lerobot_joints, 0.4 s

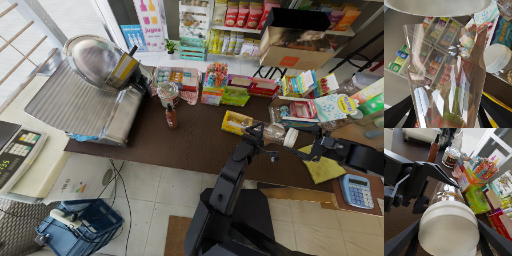R joints -81 29 118 -134 -45 -48 30, 338 29 297, 53 71 -45, 84 -38 39, 72. L joints -2 -22 -15 116 -37 -21 7, 394 97 238, 76 -65 2, -31 -39 -87, 71. Camera 154 397 755, 43 -1 -90, 1 -100 2
{"right_j1.pos": -81.2, "right_j2.pos": 28.7, "right_j3.pos": 117.8, "right_j4.pos": -133.7, "right_j5.pos": -45.3, "right_j6.pos": -47.5, "right_j7.pos": 29.7, "right_grip.pos": 72, "left_j1.pos": -2.2, "left_j2.pos": -22.5, "left_j3.pos": -14.7, "left_j4.pos": 115.6, "left_j5.pos": -36.7, "left_j6.pos": -21.2, "left_j7.pos": 6.9, "left_grip.pos": 71}

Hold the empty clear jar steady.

{"right_j1.pos": -82.4, "right_j2.pos": 33.0, "right_j3.pos": 118.6, "right_j4.pos": -138.4, "right_j5.pos": -45.2, "right_j6.pos": -47.1, "right_j7.pos": 31.9, "right_grip.pos": 32, "left_j1.pos": -2.2, "left_j2.pos": -22.5, "left_j3.pos": -14.7, "left_j4.pos": 115.7, "left_j5.pos": -36.7, "left_j6.pos": -21.2, "left_j7.pos": 7.0, "left_grip.pos": 30}
